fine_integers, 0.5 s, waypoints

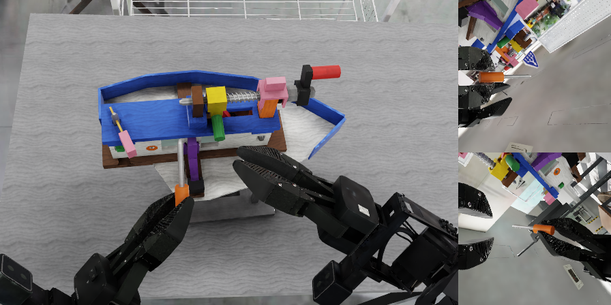R 369 -72 348, 43 87 23, -77 21 61, 29. L 337 2 294, 66 -67 34, -66 -30 69, 15. Camera 153 3 867, 40 -10 -91, -6 -99 8
36918,-7190,34813,-3289,14671,14896,2933,33728,213,29358,13377,185,13161,1528

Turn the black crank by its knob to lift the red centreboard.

46192,-12778,39687,-3153,18030,14869,3414,33389,2662,23773,14419,4948,8544,0
